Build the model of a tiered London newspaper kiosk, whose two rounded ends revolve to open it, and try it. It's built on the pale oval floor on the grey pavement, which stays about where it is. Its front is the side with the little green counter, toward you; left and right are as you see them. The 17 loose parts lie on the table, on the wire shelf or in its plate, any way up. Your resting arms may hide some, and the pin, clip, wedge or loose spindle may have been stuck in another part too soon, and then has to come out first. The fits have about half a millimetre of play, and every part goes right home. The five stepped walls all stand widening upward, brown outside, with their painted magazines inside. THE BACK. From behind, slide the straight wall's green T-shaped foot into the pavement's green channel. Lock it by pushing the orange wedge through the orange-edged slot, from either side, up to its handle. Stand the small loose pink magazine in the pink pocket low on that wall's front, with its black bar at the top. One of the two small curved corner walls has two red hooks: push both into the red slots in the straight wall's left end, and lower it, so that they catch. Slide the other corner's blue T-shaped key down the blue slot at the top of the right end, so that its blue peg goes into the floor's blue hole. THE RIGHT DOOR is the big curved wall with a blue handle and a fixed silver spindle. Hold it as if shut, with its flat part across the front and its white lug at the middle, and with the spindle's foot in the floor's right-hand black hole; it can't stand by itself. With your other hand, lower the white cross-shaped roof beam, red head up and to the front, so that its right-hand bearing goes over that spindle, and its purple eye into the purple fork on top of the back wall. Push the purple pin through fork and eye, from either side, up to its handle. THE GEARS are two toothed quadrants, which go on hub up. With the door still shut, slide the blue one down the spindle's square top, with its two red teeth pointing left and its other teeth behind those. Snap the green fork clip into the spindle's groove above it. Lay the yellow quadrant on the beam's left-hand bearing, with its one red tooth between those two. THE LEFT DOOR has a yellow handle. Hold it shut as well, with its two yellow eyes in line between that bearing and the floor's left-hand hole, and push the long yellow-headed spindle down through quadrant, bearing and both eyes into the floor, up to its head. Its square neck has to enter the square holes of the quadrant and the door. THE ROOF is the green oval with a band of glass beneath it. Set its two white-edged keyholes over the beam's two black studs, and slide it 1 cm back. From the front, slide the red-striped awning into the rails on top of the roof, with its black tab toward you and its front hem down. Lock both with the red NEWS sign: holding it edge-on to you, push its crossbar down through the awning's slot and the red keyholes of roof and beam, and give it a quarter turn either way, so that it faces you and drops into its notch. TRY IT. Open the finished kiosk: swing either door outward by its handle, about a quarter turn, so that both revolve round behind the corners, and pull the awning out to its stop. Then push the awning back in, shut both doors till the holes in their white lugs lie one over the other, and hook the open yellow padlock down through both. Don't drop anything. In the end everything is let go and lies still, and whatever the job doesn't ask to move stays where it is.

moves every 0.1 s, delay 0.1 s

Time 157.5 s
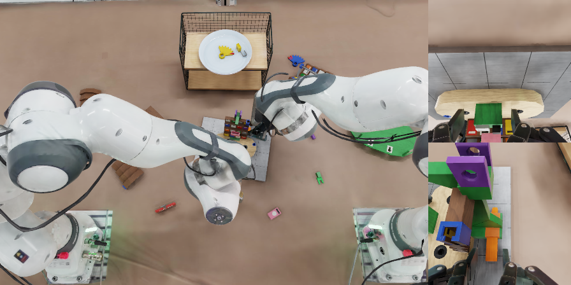C571 R523757353450586507516502599034e599611298 L508753331514571569402500519059e421619297

R515473497 L492472474
R520463495 L487464467501499501500
R524461483500497500500 L469457474496488492500
R525461471500494499500 L453453485492477484500
R522473457501491497505 L438455502488467476500
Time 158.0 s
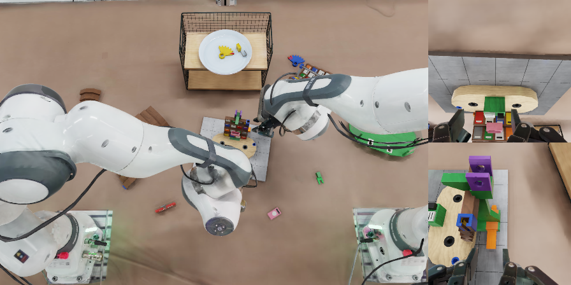C571 R530747352451587507515500599034e606605292 L506743321513574566401509509059e414611289

R519484449501488496505 L429459514485461472500
R515493444502486494505 L424464520484457470500
R513498444502485494500 L424466521484455471500
R512499446502486494500 L426468519485453472500
R512498449503486494500 L428467517486452473500
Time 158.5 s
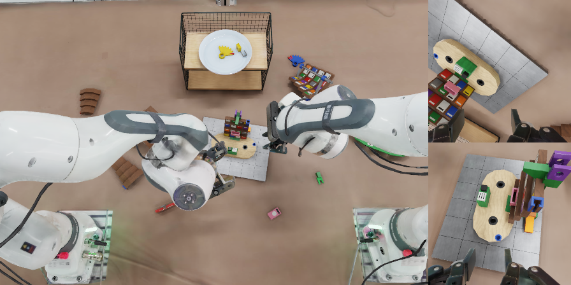C571 R536744334457590501499499600039e614599282 L486733326509584554417536458059e398598275

R512497451503486494506 L430467517487451475500
R511496451503485495506 L431467516488451476500
R511495451503485495506 L432468516488452478500
R511495451503485495500 L434469513488452480500
R511495451503485496500 L436471510487452482500
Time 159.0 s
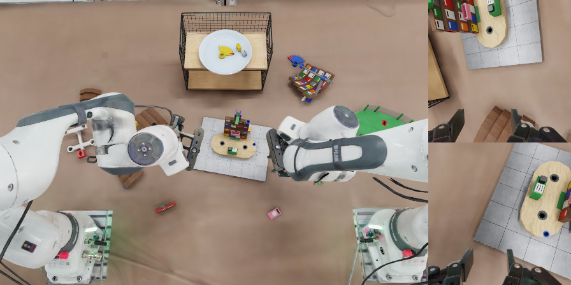C571 R541745313466594494478498598045e619596274 L459721336506592540484540410059e382594252

R510495451502485496500 L436473508486451484500
R510495451502485496500 L437474507485450486500
R510494450501485496500 L439474506485448487500
R509494449500485496500 L440475505485447489500
R509494449500485497500 L440474507485446491500
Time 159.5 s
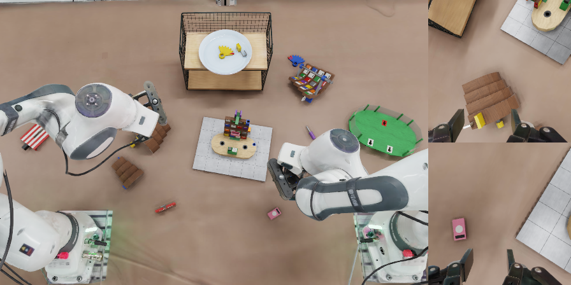C571 R546746294475596490459499591045e624595268 L435711342504597526551520417059e370596241

R507494458500487498500 L440473510485446493500
R505494467500489499500 L441471512485445494500
R502493481500493499500 L443471513485445495500
R499493490500496500500 L444472513484445495500
R496493496 L455477510486454496500
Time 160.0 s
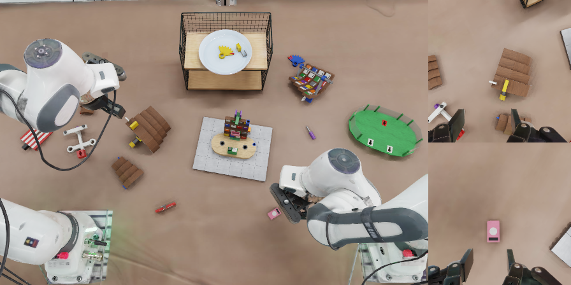C571 R549746282480597487449501586045e628594263 L413702348499599512593505463059e369597236

R495494498 L466481508488463497500
R495494498 L484490503491477498500
R495494498 L497497500493488499500
R495494498 L504501498494495500500
R496495500 L506503498494497500500
